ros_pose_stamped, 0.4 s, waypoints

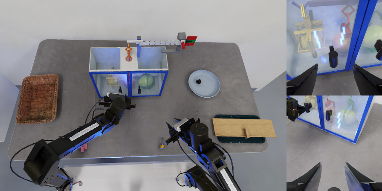R 231 -190 228, 70 41 -59, 51 -86 0, 35. L 394 47 163, 85 -11 -52, -13 -99 0, 53. Camera 7 -18 1002, 42 -6 -91, -3 -100 5
right_pose: {position: {x: 0.2306, y: -0.1899, z: 0.2276}, orientation: {x: -0.859, y: -0.233, z: -0.439, w: 0.121}}
right_gripper: {position: 0.0350}
left_pose: {position: {x: 0.3940, y: 0.0472, z: 0.1629}, orientation: {x: 0.870, y: -0.055, z: 0.489, w: 0.032}}
left_gripper: {position: 0.0527}

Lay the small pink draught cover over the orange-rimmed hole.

right_pose: {position: {x: 0.2318, y: -0.1902, z: 0.2294}, orientation: {x: -0.858, y: -0.230, z: -0.443, w: 0.118}}
right_gripper: {position: 0.0344}
left_pose: {position: {x: 0.3877, y: 0.0491, z: 0.1630}, orientation: {x: 0.870, y: -0.054, z: 0.490, w: 0.023}}
